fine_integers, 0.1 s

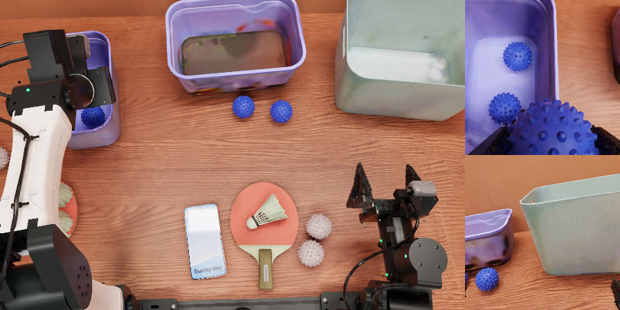R 242 -258 183, 100 0 -3, -1 -99 -16, 93. L 437 294 195, 59 -1 -81, 9 -99 7, 53. Camera 20 34 893, 35 -1 -94, -3 -100 0
24193,-25753,18292,-21734,1774,-21099,9276,43724,29419,19517,29408,1712,9650,5277

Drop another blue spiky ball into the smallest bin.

24193,-25753,18297,-21724,1769,-21111,9274,43939,32861,18816,29091,3484,8611,4594
